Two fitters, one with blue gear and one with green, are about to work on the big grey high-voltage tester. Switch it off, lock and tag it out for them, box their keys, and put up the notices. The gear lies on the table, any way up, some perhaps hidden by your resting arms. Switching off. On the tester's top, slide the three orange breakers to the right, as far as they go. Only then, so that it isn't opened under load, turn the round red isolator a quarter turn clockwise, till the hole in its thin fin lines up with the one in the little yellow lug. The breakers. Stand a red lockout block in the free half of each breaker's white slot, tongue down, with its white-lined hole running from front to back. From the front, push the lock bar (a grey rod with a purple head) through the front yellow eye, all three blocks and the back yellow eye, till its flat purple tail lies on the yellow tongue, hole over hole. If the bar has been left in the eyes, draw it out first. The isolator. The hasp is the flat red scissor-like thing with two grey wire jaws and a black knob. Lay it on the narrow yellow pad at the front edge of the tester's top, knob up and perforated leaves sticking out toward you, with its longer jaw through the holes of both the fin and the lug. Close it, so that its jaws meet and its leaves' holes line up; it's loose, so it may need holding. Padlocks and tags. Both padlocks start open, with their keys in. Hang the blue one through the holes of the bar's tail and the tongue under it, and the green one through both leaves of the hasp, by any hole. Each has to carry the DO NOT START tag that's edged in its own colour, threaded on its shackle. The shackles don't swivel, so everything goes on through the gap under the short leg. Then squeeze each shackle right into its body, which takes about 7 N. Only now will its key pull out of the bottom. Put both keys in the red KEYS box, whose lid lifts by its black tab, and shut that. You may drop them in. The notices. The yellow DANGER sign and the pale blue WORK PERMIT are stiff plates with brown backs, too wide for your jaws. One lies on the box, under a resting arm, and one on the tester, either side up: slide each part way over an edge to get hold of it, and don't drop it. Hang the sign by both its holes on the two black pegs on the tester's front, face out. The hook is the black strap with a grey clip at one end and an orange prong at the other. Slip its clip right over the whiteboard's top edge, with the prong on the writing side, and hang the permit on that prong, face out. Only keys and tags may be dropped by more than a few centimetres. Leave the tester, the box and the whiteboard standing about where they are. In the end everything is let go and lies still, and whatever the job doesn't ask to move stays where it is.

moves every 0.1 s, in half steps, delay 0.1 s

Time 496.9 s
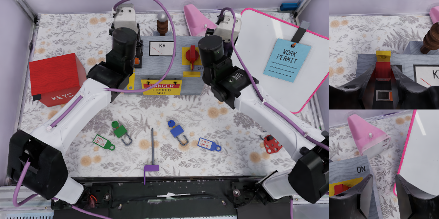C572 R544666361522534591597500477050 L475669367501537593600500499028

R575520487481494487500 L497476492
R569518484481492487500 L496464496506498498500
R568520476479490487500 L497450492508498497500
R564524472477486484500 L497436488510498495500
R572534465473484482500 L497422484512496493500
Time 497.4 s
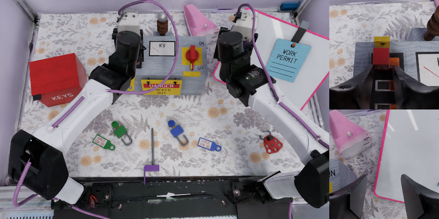C572 R557668360525540588597493475051 L475672364500542591600503498025

R556528472477486486500 L497424486514498493500
R558526468477486486500 L497422490515498491500
R554528463475484488500 L494422496517498491500
R567536454471484488500 L494424496517496491500
R553528461477486490500 L496424500517496491500
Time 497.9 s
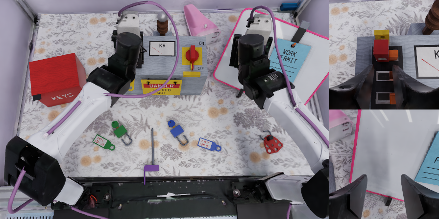C572 R571672355525550583597483482051 L475670361500543590600504498025

R553530457477486490500 L498426504519496489500
R547534451474482492500 L495428508519496489500
R556542441472480492500 L495426510519496489500
R545532453476484494500 L495426510519498489500
R541532451478484495500 L495426510519498489500
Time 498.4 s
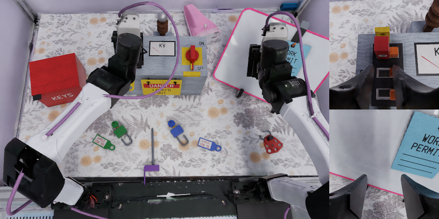C572 R585676347525558577596477487051 L475670360500544590600504498025

R536534446476480496500 L497428510519498489500
R544544433472480498500 L499442512517498491500
R538534444478484499500 L499466510510498495500
R532532442478482501500 L499492508
R524538435478480503500 L502506506
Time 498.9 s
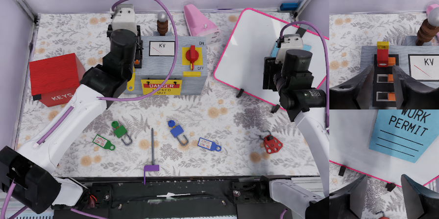C572 R595680338523565572596474493051 L475660360501536593600500499025

R531546424474478504500 L502508504
R524538435478482503500 L502510504
R516536435480480505500 L502510502
R508540430482478507500 L502510502
R513548417479476511500 L502510502
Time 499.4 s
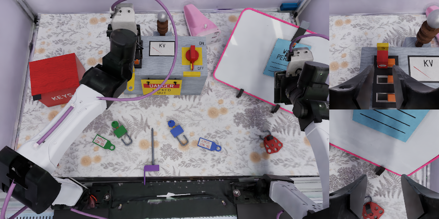C572 R601685326517573567597476502051 L475659361501535594600499499025

R510540431481482509500 L502510502
R498538432483478513500 L500510502
R489544429485476515500 L500508502
R488552413485474519500 L500504500
R489540427487480515500
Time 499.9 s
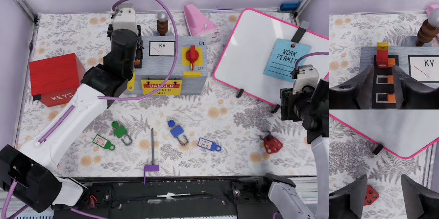C572 R607691312511578562598480508051 L475660361501536593600500499025

R474538430491476519500
R464542430494474524500
R461550419494476528500
R464542432496480524500
R453542453500478524500
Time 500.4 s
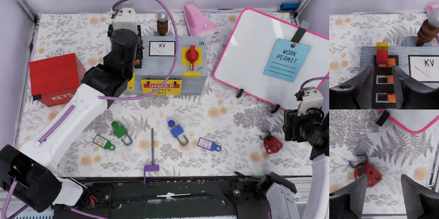C572 R607697298503580560599488512051 L475660361501536593600500499025

R450544467503478522500
R450548471505480522500
R457540477505484520500
R461530483505484518500
R464520492505486516500
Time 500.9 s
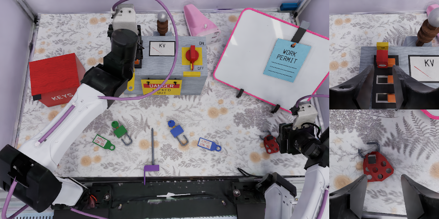C572 R603703293495579561598493517051 L475660361501536593600500499025

R470518498503488514500
R472520502503490514500
R476522504501490512500
R477522509503492510500
R481520513503492508500
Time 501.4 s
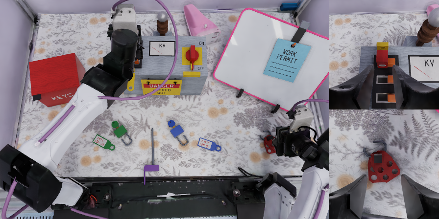C572 R601707292491578562598496519051 L475660361501536593600500499025

R483514513503494508500
R483510511503494508500
R486506507503496508500
R484506505501496510500
R484506503501496510500
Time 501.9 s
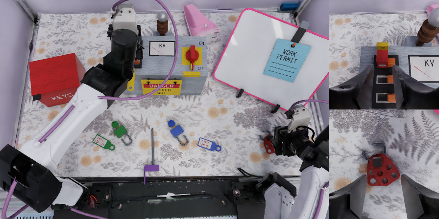C572 R601708293491578562598495520051 L475660361501536593600500499025

R484506503501496510500
R484504503501496508500
R486502503501496508500
R492500503
R496500502
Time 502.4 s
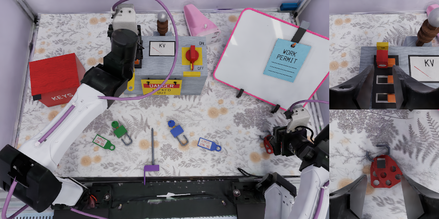C572 R600709293487577563598498522051 L475660361501536593600500499025

hold
hold
hold
hold
R500514504
R497528508
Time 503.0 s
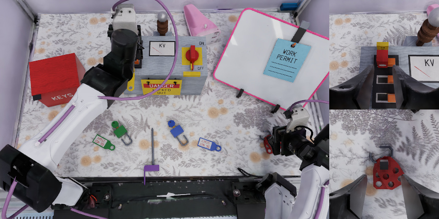C572 R599709294485576563597500523051 L475661361501536593600500499025

R497538512
R499538512
R505528514
R509522515500504496500
R509518513500504494500
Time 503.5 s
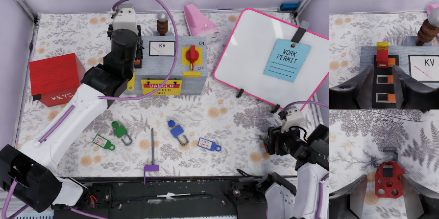C572 R597715295483576562597502524051 L475661361501536593600500499025

R509518511498504494500
R510518507498504494500
R510520507498506494500
R510520507498506494500
R510514505498506494500
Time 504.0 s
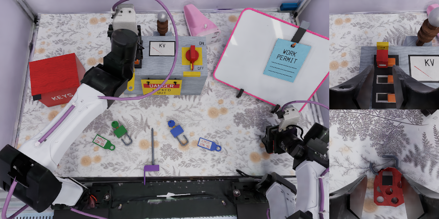C572 R596719297483576563597502525051 L475661361501536593600500499025

R510508503498506496500
R512504501498506496500
R510504499496504496500
R508504497496504496500
R508504497496504496500
